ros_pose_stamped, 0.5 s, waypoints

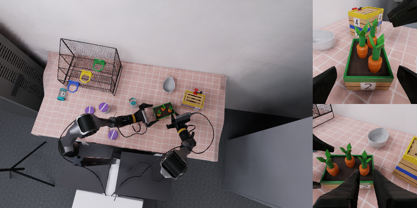R 278 -284 118, 76 40 -51, 47 -88 2, 21. L 283 -160 63, 45 -83 -34, -88 -48 1, 99. Camera -6 -209 1212, 29 4 -96, 14 -99 1
right_pose: {position: {x: 0.2776, y: -0.2841, z: 0.1177}, orientation: {x: -0.842, y: -0.217, z: -0.481, w: 0.112}}
right_gripper: {position: 0.0211}
left_pose: {position: {x: 0.2826, y: -0.1605, z: 0.0632}, orientation: {x: 0.705, y: -0.418, z: 0.491, w: 0.295}}
left_gripper: {position: 0.0995}

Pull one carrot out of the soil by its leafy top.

right_pose: {position: {x: 0.2770, y: -0.2785, z: 0.1184}, orientation: {x: -0.838, y: -0.215, z: -0.485, w: 0.124}}
right_gripper: {position: 0.0200}
